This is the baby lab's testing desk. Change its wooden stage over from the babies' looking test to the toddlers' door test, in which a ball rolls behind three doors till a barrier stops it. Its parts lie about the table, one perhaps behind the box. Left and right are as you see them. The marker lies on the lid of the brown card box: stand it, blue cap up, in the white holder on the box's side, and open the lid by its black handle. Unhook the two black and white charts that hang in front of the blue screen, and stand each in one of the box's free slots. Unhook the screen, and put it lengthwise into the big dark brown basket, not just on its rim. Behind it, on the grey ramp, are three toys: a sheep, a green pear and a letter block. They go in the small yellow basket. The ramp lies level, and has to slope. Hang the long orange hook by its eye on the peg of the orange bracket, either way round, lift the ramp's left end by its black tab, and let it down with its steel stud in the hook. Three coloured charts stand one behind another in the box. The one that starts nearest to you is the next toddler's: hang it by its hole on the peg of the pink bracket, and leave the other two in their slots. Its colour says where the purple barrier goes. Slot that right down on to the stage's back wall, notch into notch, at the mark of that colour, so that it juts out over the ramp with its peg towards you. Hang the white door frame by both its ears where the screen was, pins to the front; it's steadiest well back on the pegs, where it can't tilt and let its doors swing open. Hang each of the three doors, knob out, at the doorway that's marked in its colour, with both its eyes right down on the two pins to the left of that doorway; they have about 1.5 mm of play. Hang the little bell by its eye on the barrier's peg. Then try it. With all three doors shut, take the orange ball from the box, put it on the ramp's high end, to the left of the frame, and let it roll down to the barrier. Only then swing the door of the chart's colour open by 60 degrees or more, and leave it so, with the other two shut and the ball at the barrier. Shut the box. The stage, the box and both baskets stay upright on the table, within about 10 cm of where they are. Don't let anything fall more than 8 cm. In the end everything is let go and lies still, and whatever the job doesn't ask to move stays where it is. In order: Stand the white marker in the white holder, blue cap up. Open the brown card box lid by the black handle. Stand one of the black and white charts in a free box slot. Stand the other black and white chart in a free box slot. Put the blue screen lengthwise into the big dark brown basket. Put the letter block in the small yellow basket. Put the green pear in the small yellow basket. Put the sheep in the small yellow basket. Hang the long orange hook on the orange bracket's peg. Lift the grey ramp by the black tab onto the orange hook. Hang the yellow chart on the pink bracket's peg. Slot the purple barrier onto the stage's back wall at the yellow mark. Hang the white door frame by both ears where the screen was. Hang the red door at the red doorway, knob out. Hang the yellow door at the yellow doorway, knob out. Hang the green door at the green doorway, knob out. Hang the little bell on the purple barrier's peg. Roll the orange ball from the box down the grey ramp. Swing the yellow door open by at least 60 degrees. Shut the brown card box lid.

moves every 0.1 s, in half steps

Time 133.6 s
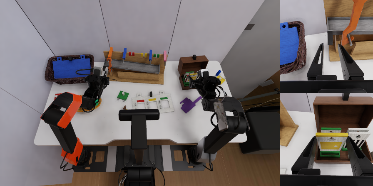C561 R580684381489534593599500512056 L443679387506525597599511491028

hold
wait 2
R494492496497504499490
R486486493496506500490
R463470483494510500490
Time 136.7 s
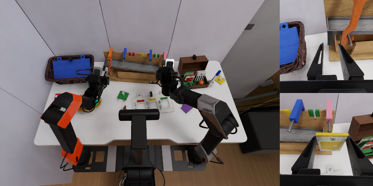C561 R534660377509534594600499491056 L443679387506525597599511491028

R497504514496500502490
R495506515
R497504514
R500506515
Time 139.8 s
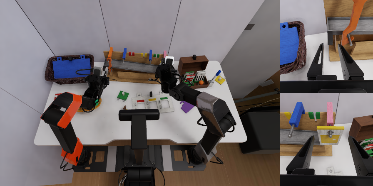C561 R534660379509536593599501490062 L443679387506525597599511491028

R518510451488502512480
R546530455478508516489
R567542459470514521500
R591552468460522523500
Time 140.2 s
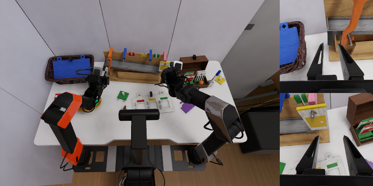C561 R543668370509554584598512482047 L443679387506525597599511491028

R600558475454526526500
R601558477452530525500
R598560474449530524500
R592558470449530524500
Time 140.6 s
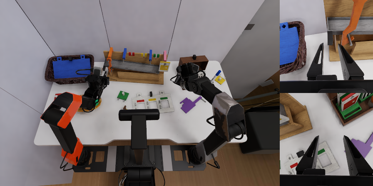C561 R561680364509581558589520459047 L443679387506525597599511491028

R593556467447532524500
R590550466447532523500
R592548470447532523500
R585548475447530523500
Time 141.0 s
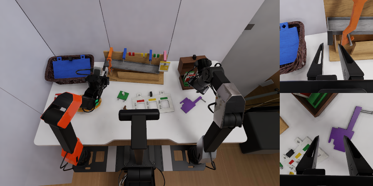C561 R579689357501597524575515435047 L443679387506525597599511491028

R585550479446528521500
R566548487454520519500
R552546493460516519500
R531534496471510512500
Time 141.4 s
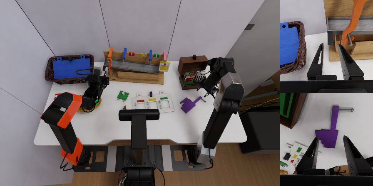C561 R591696354490599497564504423047 L443679387506525597599511491028

R520526500480506509500
R506514500489502505500
R503506501
hold
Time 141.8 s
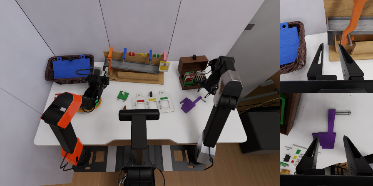C561 R592698354487599490563501422047 L443679387506525597599511491028

hold
hold
hold
hold
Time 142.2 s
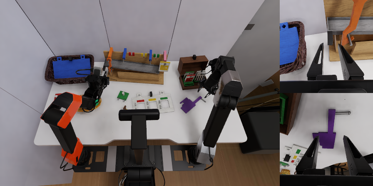C561 R592698354487599490563501422047 L443679387506525597599511491028

hold
R497510499500500500490
R494520496500500500490
R495542493499502498494
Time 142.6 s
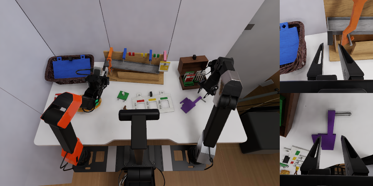C561 R592701354487599490562500422038 L443679387506525597599511491028

R494558492
R492554491
R492546491
R493534494
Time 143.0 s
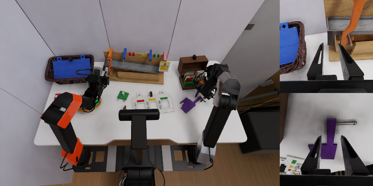C561 R591710353487599490562500421037 L443679387506525597599511491028

R494526496
R495514498
R497504499
R497502499500500500464
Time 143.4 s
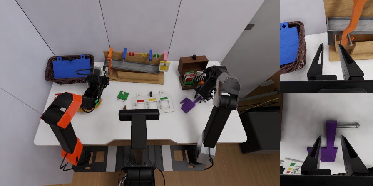C561 R591713352487599490562500421037 L443679387506525597599511491028

R497502499500500500464
R498502501500500500479
R498504501500500500485
R498502501500500500485
R498502501500500500485
R498494501
R500486500
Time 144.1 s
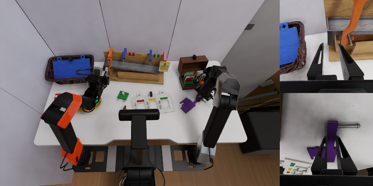C561 R591713352488599490562500421016 L443679387506525597599511491028

R501470502
R503458501
R503462503
R503470501
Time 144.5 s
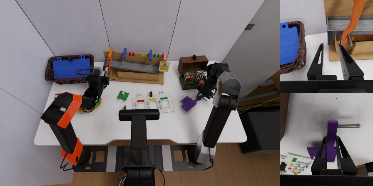C561 R590708352487599489562499421016 L443679387506525597599511491028

R502482499
R502490499
R504492498
R504492498
R502492499
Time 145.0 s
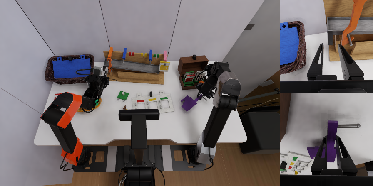C561 R590707352487599489562499421016 L443679387506525597599511491028

R502494499
R502496499
hold
hold
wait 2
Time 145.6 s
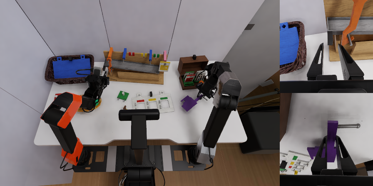C561 R590706352488599490562500421016 L443679387506525597599511491028

R489492500503504501490 L503496492502500506512
R477486501503506503490 L507492486505502511513
R454472500504516509490 L520480470508506523507
R436462497503522512490 L527470456512506534500
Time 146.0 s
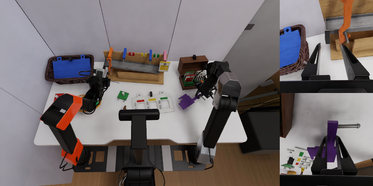C561 R585703352483598492554503416016 L445677384505523597596524489040

R416446492503534516490 L548458449516514543500
R402434489504546520490 L558456447517520551500
R392426491504548524490 L563458454518522553500
R387420496506548530490 L565460457517522551500
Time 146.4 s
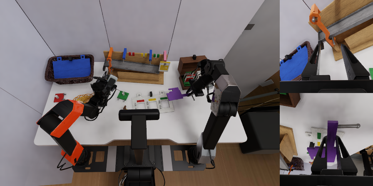C561 R565690351466594501519508402016 L457670374511514598578560482040

R385420501508544534490 L566464461517522551500
R388416506510540535490 L567464463519522551500
R390412503506538534490 L565468464521522550500
R392412502504538535490 L562470463522520552500
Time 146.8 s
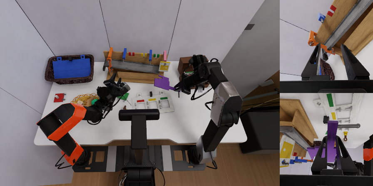C561 R543675352448584516483508402016 L470664367523508597544588482040

R404420504507534532490 L559472460522518552500
R415426499510528528490 L558472458522520552500
R431446492509518520490 L556474457522518552500
R443460489509510516490 L553474456524516551500
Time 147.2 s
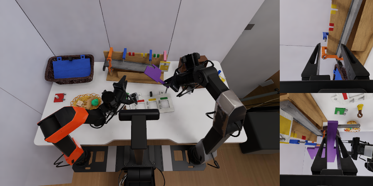C561 R528662352439573530463507408016 L482660359533504594504600494040

R455488497507506510490 L554476458526518550500
R463510505504502505490 L553476460526518550500
R473522507 L557480465526520550500
R478522509 L563482469526520550500
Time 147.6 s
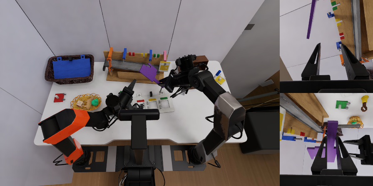C561 R522663353437570534460508409016 L493656351544502590466593515040

R485516506 L558488482521518543500
R493508503 L554492490517516536500
R496504502 L539498499510510524500
R496500502 L527502502506508515500
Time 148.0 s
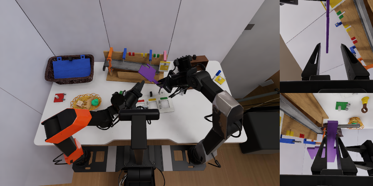C561 R521665353437570533460508409016 L501653349552503586449581528040

R496500502 L513502501503504507500
R496502502 L505504502
R496502502 L503504501
L503504501
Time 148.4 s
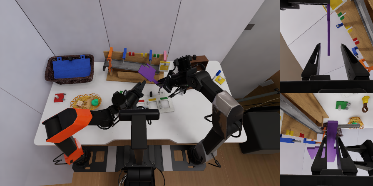C561 R521664353437570533460508409016 L502654349552503585448580529040

L503504501
L503504501
hold
hold
